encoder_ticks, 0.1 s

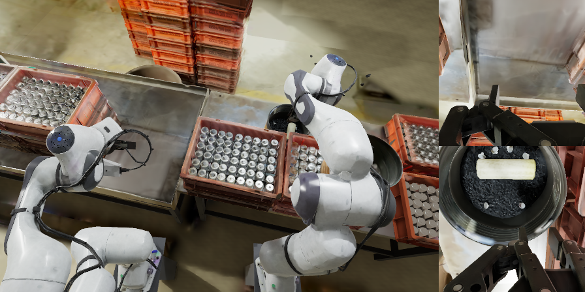R joints 5 3 -12 -110 11 113 -90, 574 -332 321, 4 16 -99, -98 22 -1, 30. L joints 1 -62 8 -161 4 126 4, 347 352 388, 46 -1 -89, 1 100 -1, 88. Camera -84 -37 1192, 49 1 -87, 6 -100 1
2103,2078,1916,797,2173,3334,1028,30,2063,1338,2137,220,2099,3476,2097,88

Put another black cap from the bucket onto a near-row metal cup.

2070,2160,1910,865,2258,3305,860,30,2063,1338,2137,220,2099,3476,2097,88
